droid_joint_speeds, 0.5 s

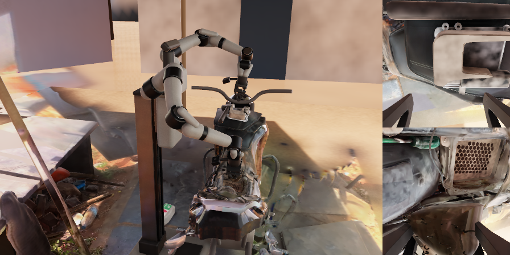R joints -36 48 -54 -90 -75 -57 -20, 415 -133 875, -6 41 -91, -8 90 42, 48. L joints -112 57 -108 -84 -19 -71 -53, 355 292 1157, -13 14 -98, -5 99 15, 71. Torso joints 720. Base. Camera 662 -1639 1674, -28 90 -34, 95 30 0

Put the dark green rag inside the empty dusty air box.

[0.14, -0.26, -0.09, -0.01, 0.01, 0.23, -0.21, 0.69, 0.00, 0.00, 0.00, 0.00, 0.00, 0.00, 0.00, 0.20, 0.000, 0.000, 0.000, 0.000]
